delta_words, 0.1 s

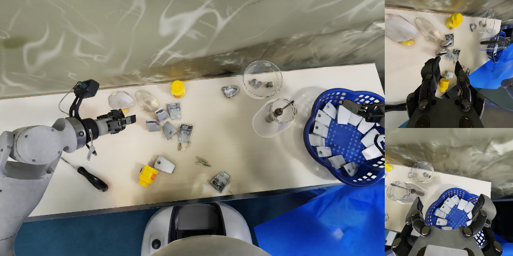R 447 567 222, -23 58 78, 96 -1 29, 121. L -185 643 174, 56 72 42, 81 -58 -8, 31. Camera 797, 0 97 22, 100 0 0

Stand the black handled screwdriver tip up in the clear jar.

R right 0 L left 55 down 4 near 16 tipnear 9 ccw 9 tipleft 4 open 1
